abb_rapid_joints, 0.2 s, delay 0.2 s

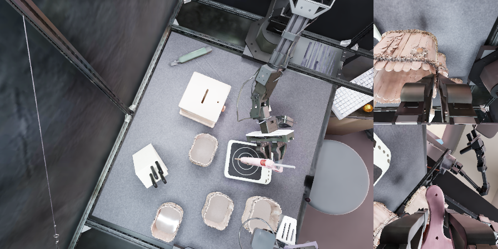R joints -1 9 35 124 42 95, -113 27 173, -55 79 -29, -56 -8 82, 22. L joints -41 -4 21 17 90 -133, -122 237 175, 39 3 -92, -2 100 2, 3. Camera 135 148 914, 7 -20 -98, -94 -35 0
T_ROB_R: MoveAbsJ [-1.0,8.8,35.3,123.5,41.9,95.3], vmax, fine, tool0;
T_ROB_R: g_MoveTo 22.3;
T_ROB_L: MoveAbsJ [-40.9,-4.3,21.3,16.6,89.6,-133.1], vmax, fine, tool0;
T_ROB_L: g_MoveTo 2.7;

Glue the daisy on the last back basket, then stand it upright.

T_ROB_R: MoveAbsJ [-0.7,15.9,42.3,141.9,47.5,76.2], vmax, fine, tool0;
T_ROB_R: g_MoveTo 0.0;
T_ROB_L: MoveAbsJ [-42.9,-1.1,25.9,18.4,83.2,-136.8], vmax, fine, tool0;
T_ROB_L: g_MoveTo 0.0;
